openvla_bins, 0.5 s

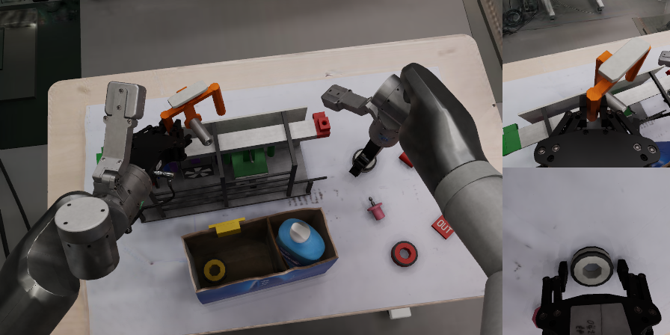R 236 -18 1089, -3 33 94, 68 -69 26, 60. L -124 -61 809, 24 -57 79, 97 13 -20, 14. Camera 1030, 0 -36 -93

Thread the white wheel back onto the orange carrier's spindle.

128 127 128 128 128 128 68 128 128 128 128 128 128 0
